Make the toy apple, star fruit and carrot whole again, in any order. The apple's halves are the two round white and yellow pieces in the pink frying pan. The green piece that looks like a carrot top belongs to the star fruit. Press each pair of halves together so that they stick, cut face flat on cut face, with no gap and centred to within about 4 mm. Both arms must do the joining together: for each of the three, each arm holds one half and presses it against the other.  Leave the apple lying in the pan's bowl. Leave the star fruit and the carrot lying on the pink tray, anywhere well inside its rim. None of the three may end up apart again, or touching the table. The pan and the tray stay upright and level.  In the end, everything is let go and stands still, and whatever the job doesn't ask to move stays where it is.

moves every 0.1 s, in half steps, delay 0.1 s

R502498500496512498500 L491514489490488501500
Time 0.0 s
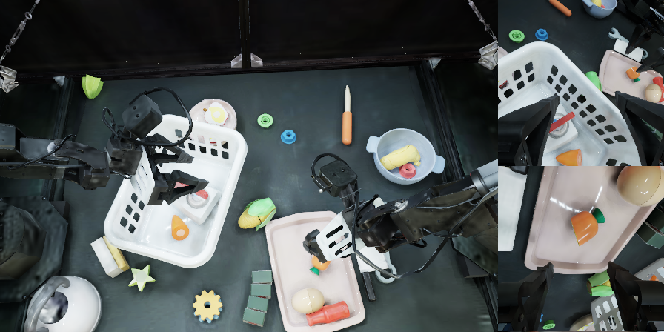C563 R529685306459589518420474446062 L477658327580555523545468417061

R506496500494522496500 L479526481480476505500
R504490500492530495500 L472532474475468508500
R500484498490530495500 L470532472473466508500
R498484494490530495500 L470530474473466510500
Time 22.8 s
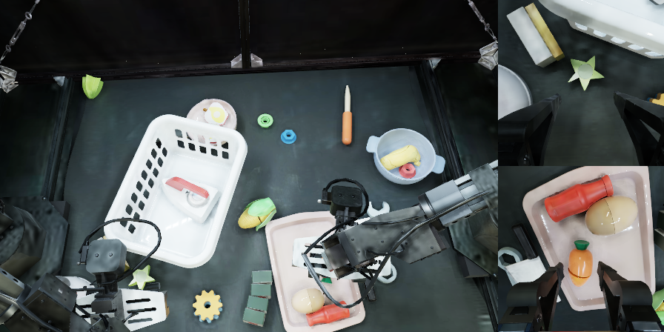C563 R534687292502599511401500511038 L448685282498587549599496511058

L498502506
L496502506
L498500504
hold
L496502502
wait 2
R500482500501498508500 L497522514
R500462500503494516500 L498542526504498498500
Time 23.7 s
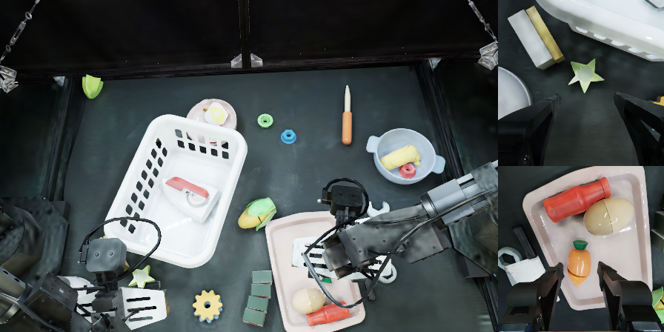C563 R533686292500599511401499510038 L448686283498587550599496511058

R498462502509486519500 L500544526
R498472504513480517500 L499536520
R491482509517478515500 L501524514
R485486513519478517500 L499518510
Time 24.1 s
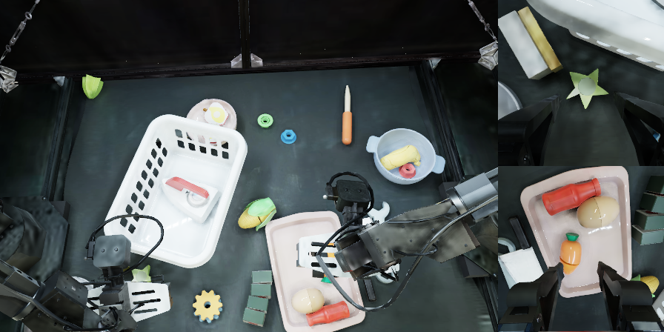C563 R531679292488598515401488501038 L448692287498586551599495512058

R481490515521480517500 L499514508
R479490515521480515500 L500512506
R477490514521480515500 L500508504
R475488516521480515500 L500504502
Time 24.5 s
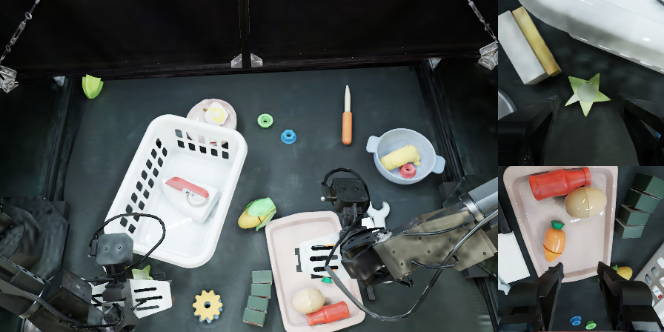C563 R527676294475594523403477487038 L448695288498586551599495512058

R473488516523478516516 L498502502498500500491
R471488516523478516516 L498500502498500500491
R471490516523478516516 L500500500498500500482
R469488516523480516508 L502498498500500500482
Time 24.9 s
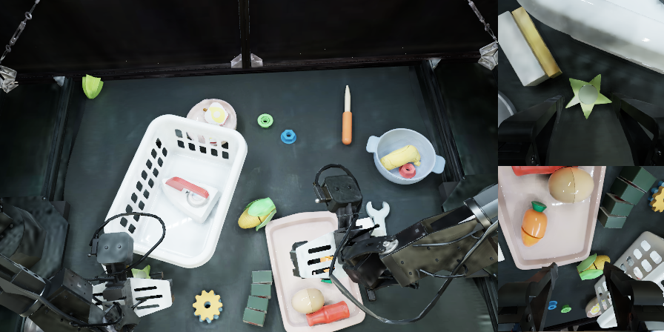C563 R521672296462588530409470472054 L448695288498586551599496512048

R469490516523480514500 L500498498500500500482
R469488514523478514500 L500498498500500500482
R469492516525478514500 L500500498500500500482
R469492516525478512500 L500500500500500500491
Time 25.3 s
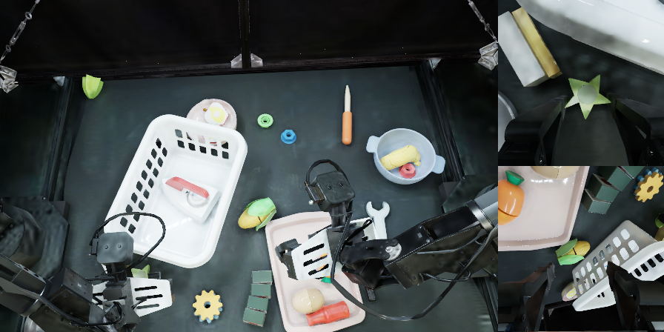C563 R515668299450579535416466458060 L448695288498586551599496512042

R469494516523480510500 L503472488493504491491
R471498514523480510500 L504444476487508481491
R477504514518486505500 L504442476487508481490
R479508515518486503500 L502440474487510481490
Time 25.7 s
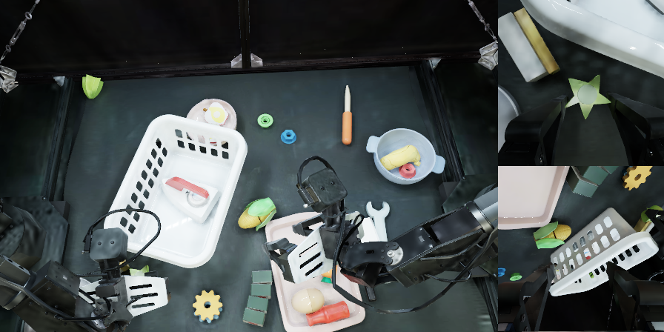C563 R509664300438569537426464444060 L448690286504588547599490512041

R477506518520486505500 L502432474484510477490
R479508521518488503500 L502440476485510479490
R475506520520488505500 L503436478484512477490
R470504522522486505500 L503430478482514475490
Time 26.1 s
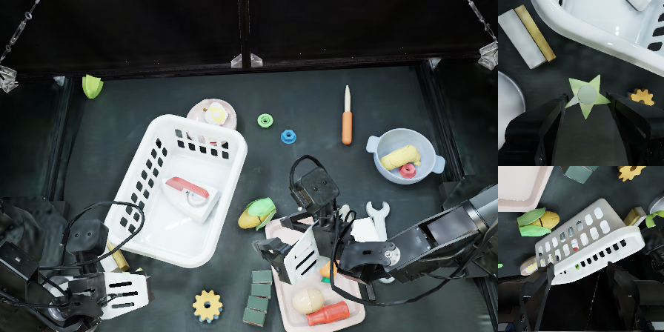C563 R504661301431562538433466434060 L449679283517591539597478509041

R479508519518488503500 L505444482485512481490
R477506520520488503500 L507444492485516479490
R468504522522484503500 L508440501484518475490
R464502526524482504500 L512436523484520469490
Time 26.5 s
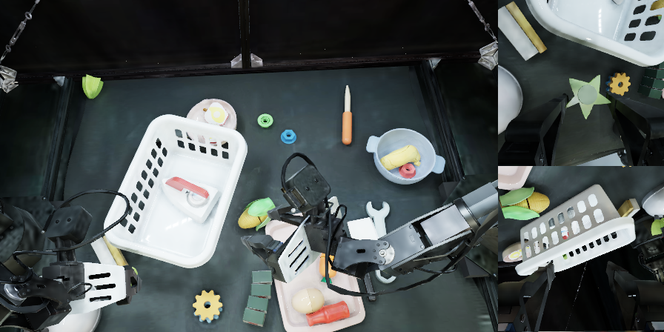C563 R499659303425555537441470426060 L449668281532591528594466505041

R460498525526482506500 L521442548488520467490
R473504518518488503500 L519462543494514478490
R475506514516490503500 L529478550501502486490
R471504514516488503500 L538488555505496490490
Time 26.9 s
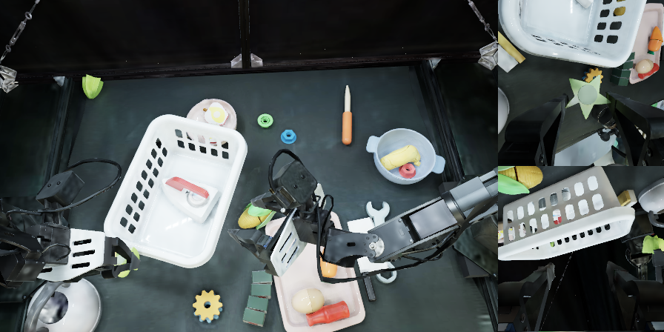C563 R494656306419547536449477417060 L451659287548586517587451500041

R467502516518488503500 L548490563507494492490
R465500520518488503500 L554496566506492496490
R463502519518488503500 L560498564506490498490
R465502518518490501500 L560496558506490498490
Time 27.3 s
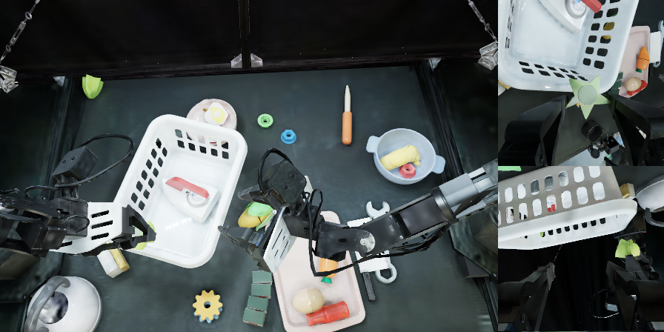C563 R489655308415541533457484411060 L457658299550584522586449503041

R475506514512494501500 L548494537504494498490
R477512512510494499500 L542494529504496498490
R475516512510494499500 L542492527
R475514512510496499500 L540492529504498498490
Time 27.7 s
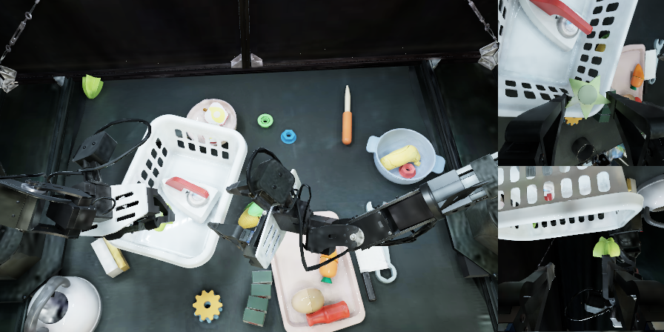C563 R484654309413537532462490408060 L463659306548584526586449506041

R479516513508498499500 L536492527
R483516511506498498500 L533492518504500498490
R485514511 L531492516
R485514511504498498500 L527492514
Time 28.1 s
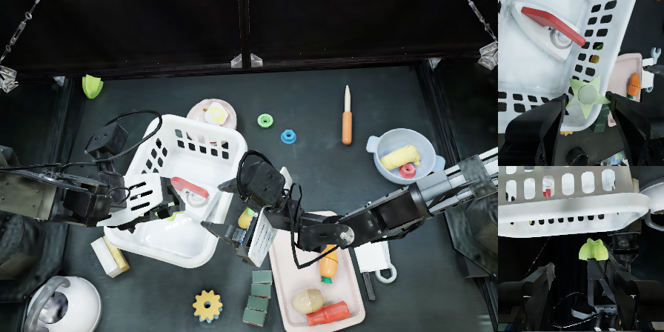C563 R481655310412536531465494407060 L467660310546584528586450508041

R485512511 L527492514502500498490
R487516511504498498500 L525492512
R487514509 L525490512502500496490
R491514509 L521492509
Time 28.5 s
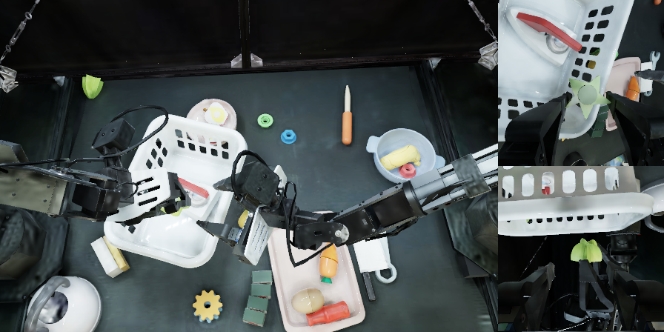C563 R480655311411535530467496406060 L469660312546584529586450508041

R493510508 L520490505
R495512508 L518490503
R497512508 L518490501
R497510508 L516490501
R497510508 L516490501
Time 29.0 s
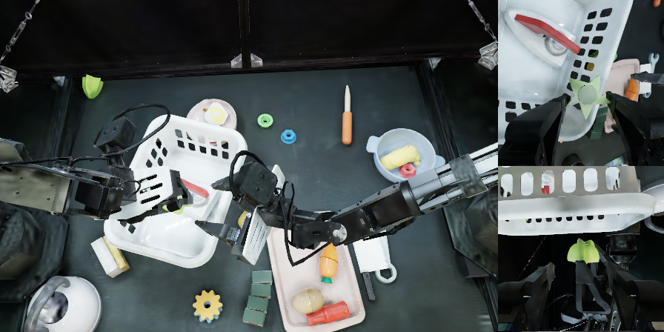C563 R479655311411535530467497406060 L470660313546584530586450509041

R498510506 L512492501
R498506504 L508498503
L504496502
L502498500
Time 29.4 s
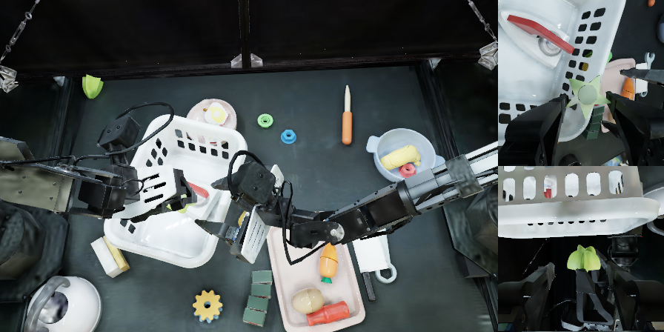C563 R479657312412536530466497406060 L471659313547583530585449508041

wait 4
R478500504498502500500
R453500509496504500500
R453504511
R463508512
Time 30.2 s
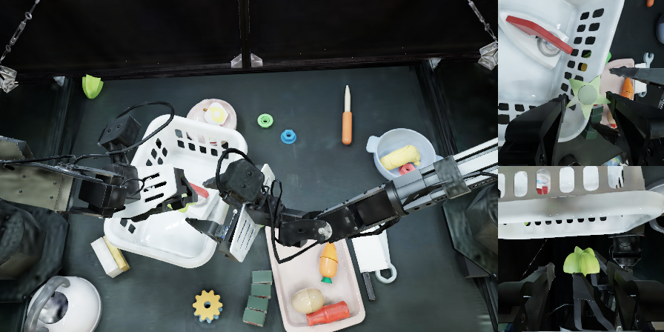C563 R474657313412536531465495406060 L472658313547583530585448507041

R475508508
R482506505
R488502503
R490502501
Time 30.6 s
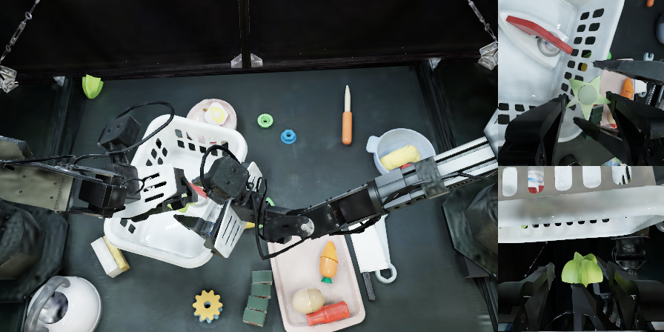C563 R470659315412536532464494407060 L472658313547583530585448507041

R494498502
R496496500
R498498500502500500491
R500498502500500500491
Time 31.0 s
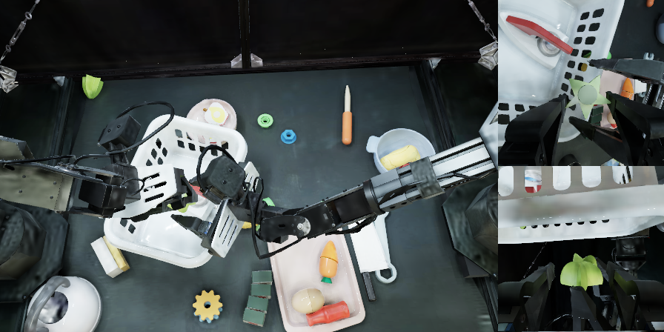C563 R469659315412536531464494407058 L472658313547583530585448507041

R500498500500500500482
R500496500502500500482
R500496500500500500482
R500498500500500500482
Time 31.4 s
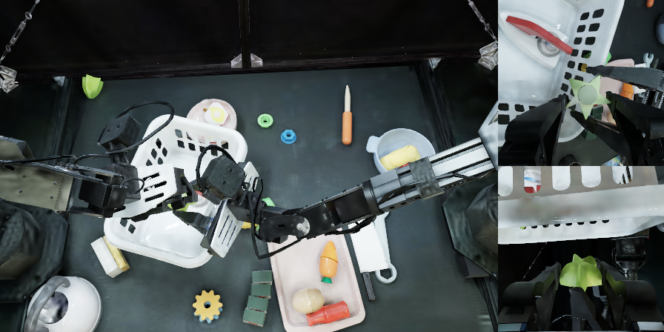C563 R468659315412537532464494407043 L472658313547583530585448508041

R500496500500500500482
R502498500500500500491
R500498500500500500491
R500498500500500500491 L500502500500500500514
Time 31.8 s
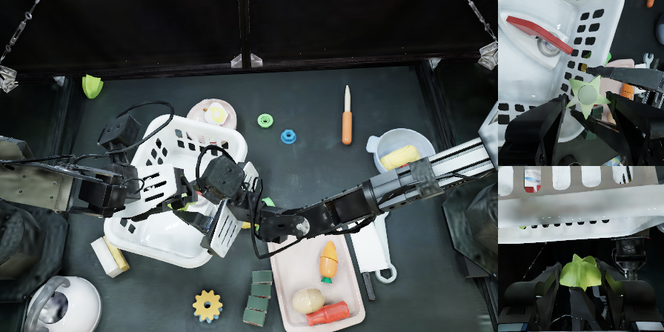C563 R468659315412537532464494407042 L472658313547583530585448508041

L500502500500500500511
L500502500500500500507
hold
hold
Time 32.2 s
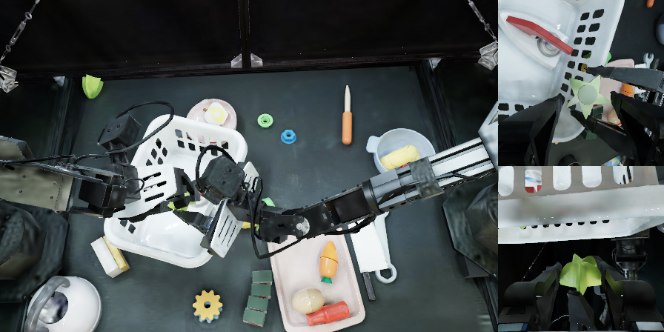C563 R468659315413537532464495407042 L472658313547583530585448508052

hold
L492488495
L485474491
L479462487
L479454485
L465476512514502501500
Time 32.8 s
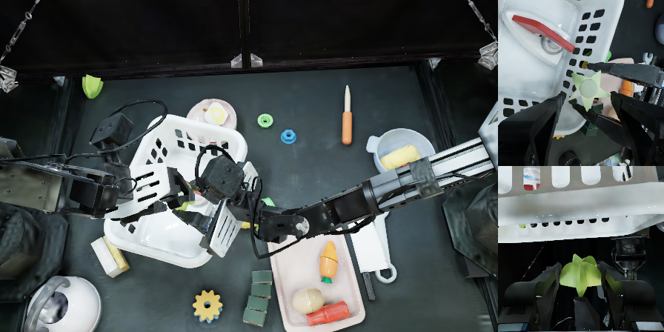C563 R468659315412536532464495407042 L469655312547583530585449508052

L453496539528504500500
L457510545528504500500
L453518549530506502500
R502504500 L448524555534506502500
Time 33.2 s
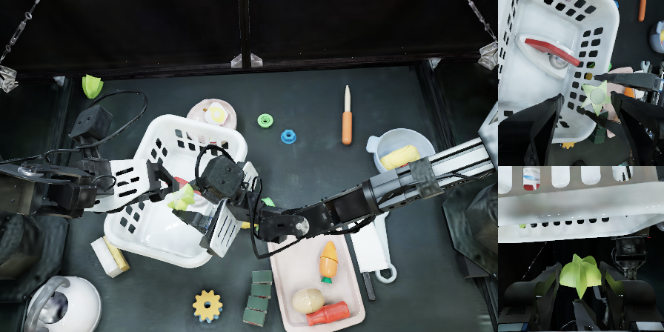C563 R468659315412536532464494407042 L463653317548578540585448500052

L453522549530504504500
L450522551530504504500
L444524558534504504500
L450522555530502504500
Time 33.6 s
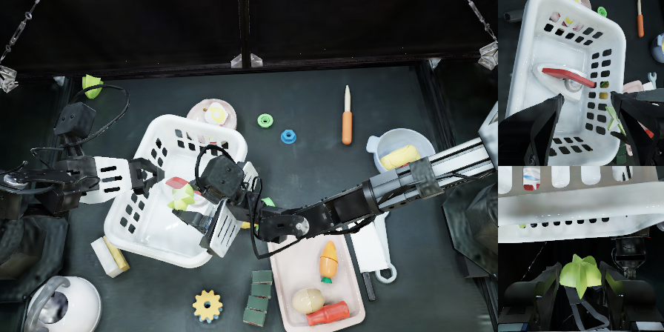C563 R468659315412536532464494407042 L455656325549570551585449488052

L448524559530500506507
L444526562532500508507
L444526558532500508505
L444526560531498510500
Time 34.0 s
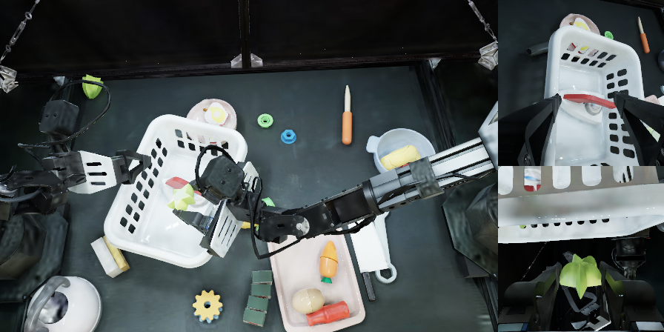C563 R468659315412537532464495407042 L447659334549561563586453478058

L440528562531498514500
L442526560529496514500
L438528562527494518500
L438530562527492522500
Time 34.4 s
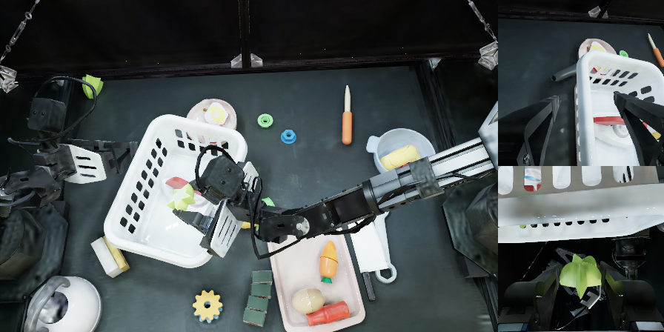C563 R468659315412537532464495407042 L439662344546551573588462471059

L438528560525492522500
L436532560520490523500
L434532562518488527500
L434534558516486527500
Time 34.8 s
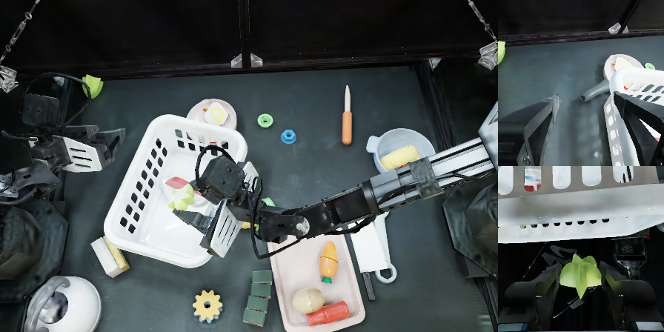C563 R468659315412537532464495407042 L430665354537545581593475471059

L436532556512486527500
L434532558508484529500
L430534559506482528500
L432534559504484526500
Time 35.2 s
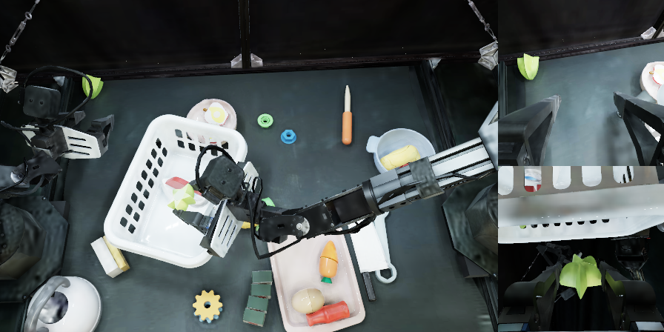C563 R468659315412537532464495407042 L421669365524543587597491478059

L434532560502484524500
L436530560498484524500
L459518539499490514500
L467522542497492512500
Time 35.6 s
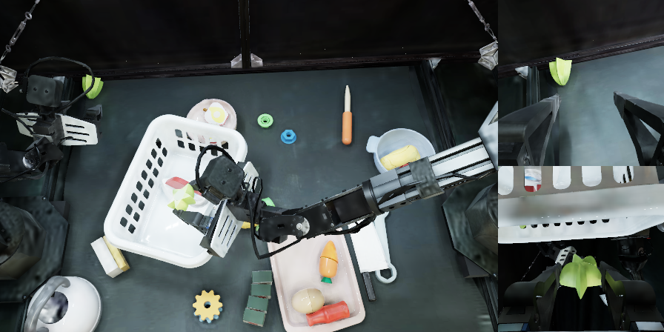C563 R468659315412537532464495407042 L410675375509545589599505487059

L466530552495494512500
L460536561495492514500
L467526544497492510500
L484524535495496508500
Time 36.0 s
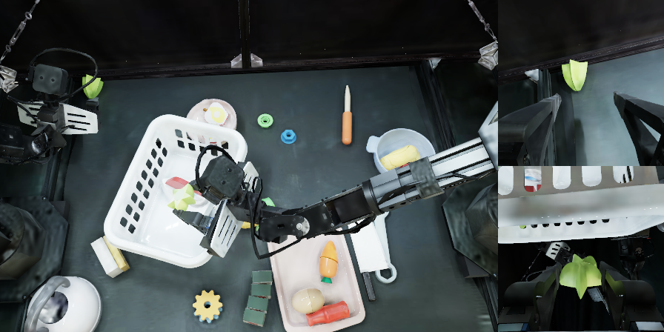C563 R468659315412537532464495407042 L405680383503548587599512490059

L492522532496498506500
L490524531
L490520527498498504500
L490514523
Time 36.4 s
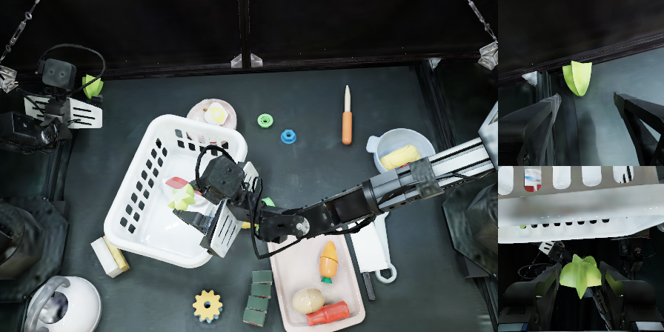C563 R468659315412537532464495407042 L405685388502551586598515489059

L491510519
L491508515500498502500
L491508515
L491508515
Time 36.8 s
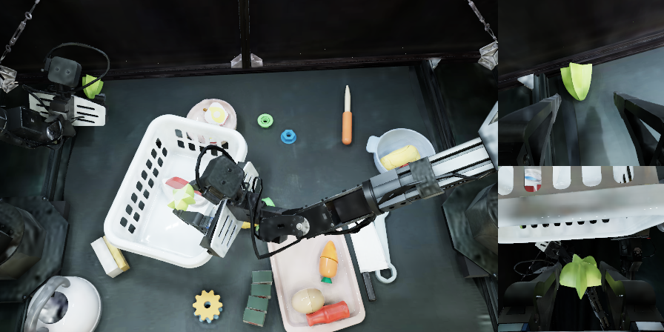C563 R468659315412537532464495407042 L405687391502553585598517488059

L489508513500498502500
L489502511
L489498507
L492498503
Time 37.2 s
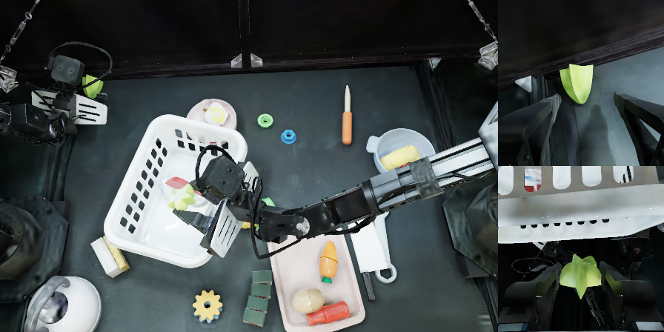C563 R468659315412537532464495407042 L405689392502553585597518487059

L490496503
L490496503
L492496501
L494494504
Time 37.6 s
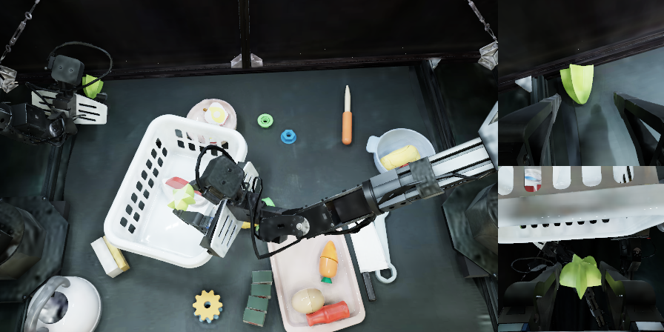C563 R468659315412537532464495407042 L404689393501553585597518487059

L496496502
L496496502
L498496502
hold
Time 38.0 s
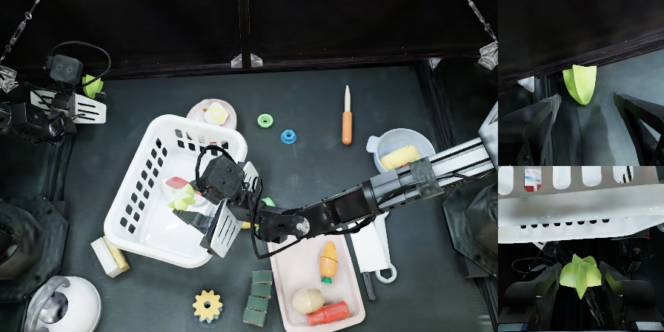C563 R468659315412537532464495407042 L404689393500553585598518488059

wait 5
R505496508508500499490 L493502512496498496500
R509498513514498497490 L484504525495498492500
R513494515520498497490 L486510535496498494500
R515490519522498500490 L491518538
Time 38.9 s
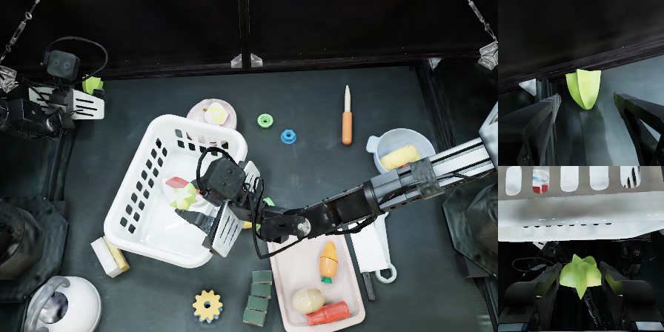C563 R469660316413536533465500406042 L402689396501554584598515489059

R515488521522498500490 L502524532
R513488521522498498490 L502524526
R512490523522498498490 L500520522
R514490523520500497490 L501516518
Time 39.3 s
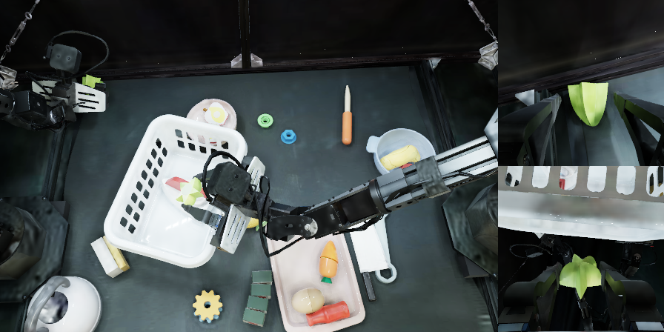C563 R472659318413533536466512407042 L402691401501554584598515489059

R514490525520500497490 L501514512
R514490523520500497490 L499512510
R514488525522500498490 L500508506
R514490523522500498490 L500508502
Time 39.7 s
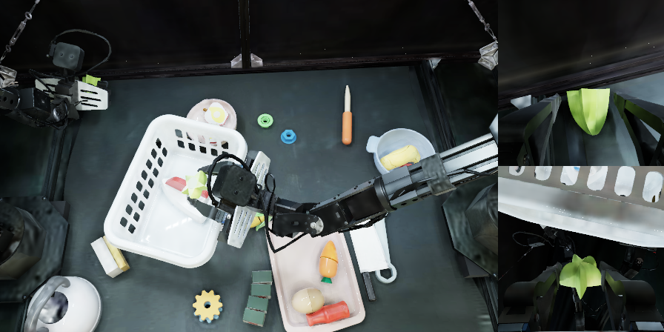C563 R474658321413530539468524408042 L402693403501554584598515489059

R514490523520498497490 L500506500498500500491
R514492523520498497490 L500504500498500500491
R514492525522500498490 L500504500500500500482
R514492525522500498490 L500504500500500500482
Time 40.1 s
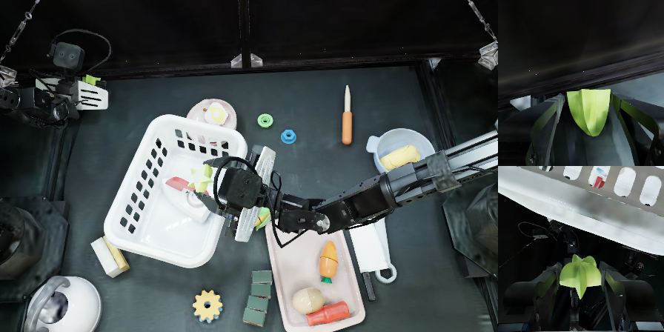C563 R476657324413527541470536412042 L402693404501554584598515489048

R515492521520500495490 L498504500500500500482
R514492523520500495490 L498504500498500500482
R516492523520500497490 L498504500498500500482
R516492523522500498490 L500504498498500500491
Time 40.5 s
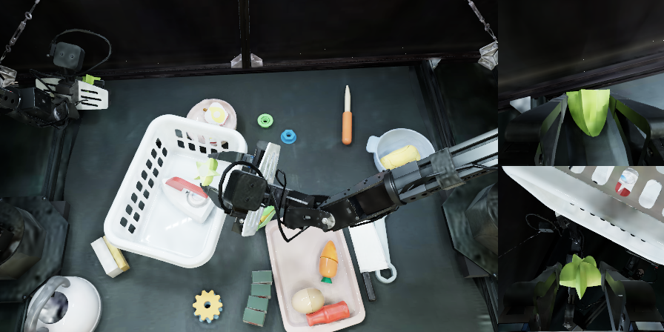C563 R479656327413524543471547417042 L402693404502554584598515489042

R514494523520502497490 L500482476502502500491
R511492519518502497490 L499460456506502498491
R511494517514500497490 L500446444508504499490
R509494517512500497490 L518446437510508503490
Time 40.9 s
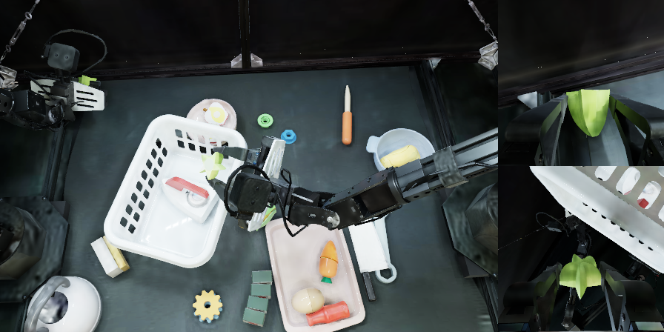C563 R481655330414521546473557423042 L401690400502553585599514490041

R511496519512500497490 L533448434510512507490
R511494517514502499490 L541450431510514507490
R509498513510502499490 L528466448506510504490
R507498513510502499490 L529470450506512504490
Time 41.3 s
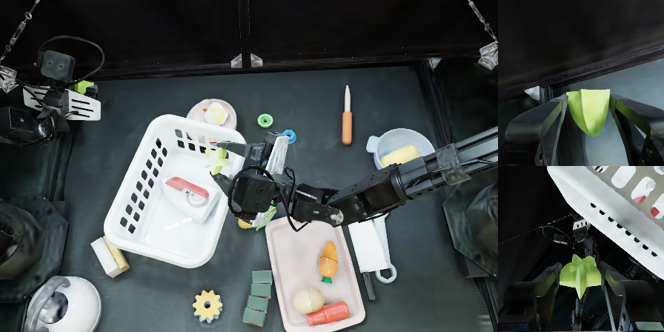C563 R482654332414519547474563427042 L406681391505548588597517485041

R509498515510500497490 L536470444506514506490
R511498517512500497490 L549464435506518506490
R507496515510502499490 L538476448504512504490
R507498515510502499490 L535478450502512500490
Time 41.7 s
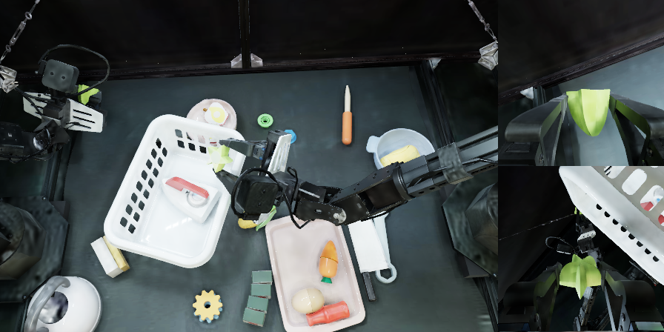C563 R484654333414517548475568431042 L412675382511545589596520478041

R509498513510500497490 L538476446502514500490
R509498515512500497490 L550470437504520500490
R509498515510502497490 L539480451502516500490
R509498515510502497490 L537482452498514498490
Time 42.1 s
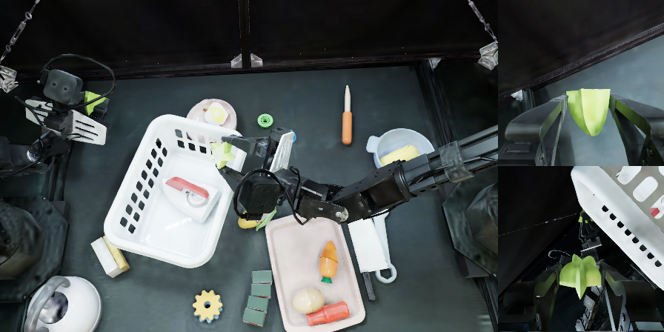C563 R485653335414515549476572435042 L419669374518543589594520471041

R509498513510502497490 L540480449494514498490
R509496517512502497490 L554474442494518496490
R507496515510502499490 L545478457496514496490
R507498515510500499490 L547474459492512493490
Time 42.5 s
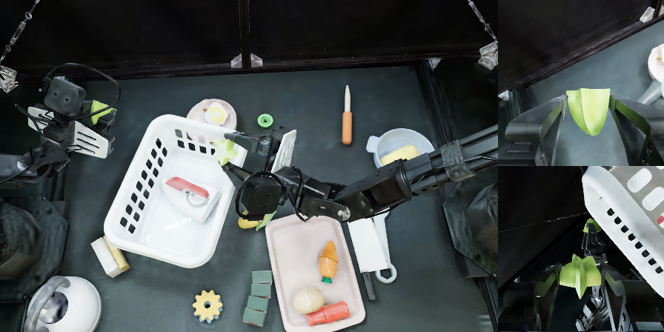C563 R486653336414514550477577440042 L426666365526544586591517463041

R509498513510500499490 L553472456488512495490
R511498515512502497490 L566466446484514493490
R507498513510502497490 L551474459488512493490
R507498513510500499490 L551474459484510495490
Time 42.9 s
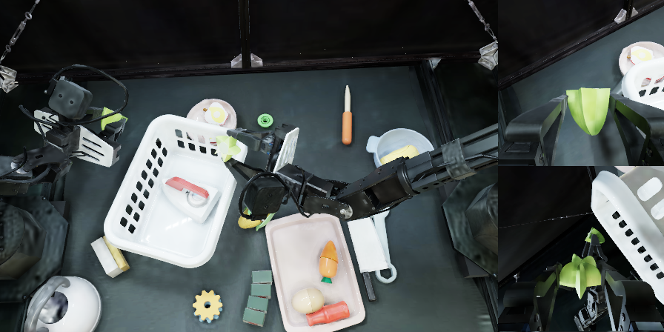C563 R487652337414512550478580445042 L434662358533549580589511457041

R507498513510500499490 L557472456480510497490
R509496517512502497490 L570466445474512496490
R507498513508502497490 L551476459482510497490
R507498511510502497490 L551478461480510499490
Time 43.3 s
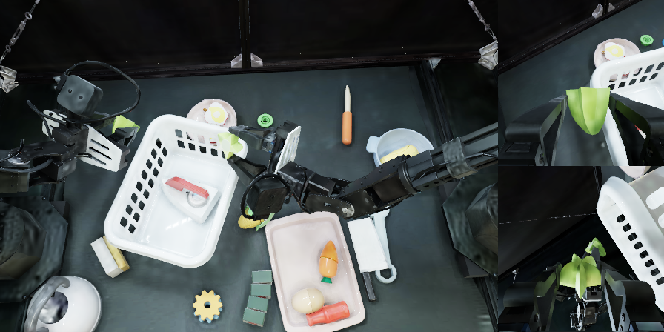C563 R488652339414510551479584450042 L442657351537558572588504452041

R507498513512502497490 L559474456474512498490
R507498513514500497490 L563472454472512498490
R507496515514500499490 L568472448470512498490
R507498513516500497490 L570470445466514498490
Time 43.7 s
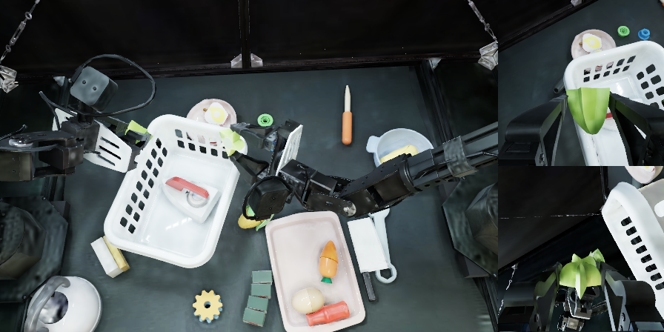C563 R489651340414507551481588456042 L450654344540568561586495448041

R507500511514500497490 L561472452472514496490
R505502508514500497490 L561472452470514494490
R503500508514500495490 L568470450468516494490
R502504506512502495490 L557472462474514496490
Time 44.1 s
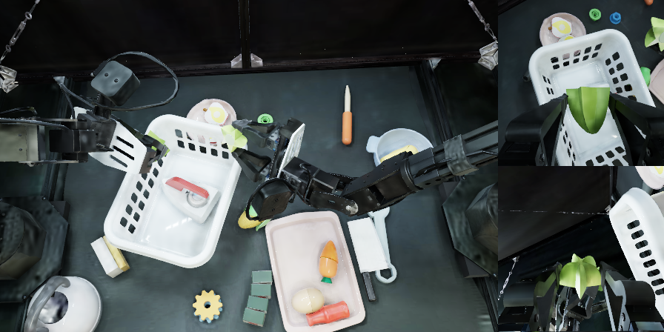C563 R489649341414503551482591463042 L459650335545578544581484444041

R498506502512500497490 L556472466474514494490
R494506498512498497490 L554474466474514492490
R492508495512498497490 L554474468477514490490
R492514495508498497490 L540480479484508493490
